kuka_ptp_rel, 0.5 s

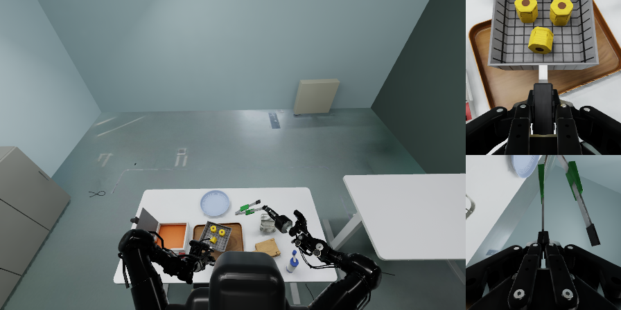R joints 65 -52 -1 98 -27 -14 5, 497 -158 257, 80 52 -31, 2 49 87, 4. L joints -99 31 42 -130 45 22 43, 303 151 124, 48 -16 -86, -32 -95 0, 23. Camera -54 -2 1239, 69 1 -72, 0 -100 -2

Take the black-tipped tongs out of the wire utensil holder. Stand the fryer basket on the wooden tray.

R: PTP_REL {A1 -11.49, A2 11.51, A3 3.89, A4 -10.90, A5 5.73, A6 3.06, A7 19.30}
R: GRIP(0.0)
L: PTP_REL {A1 9.06, A2 -9.89, A3 6.99, A4 9.99, A5 2.19, A6 9.19, A7 -5.25}
L: GRIP(0.0)
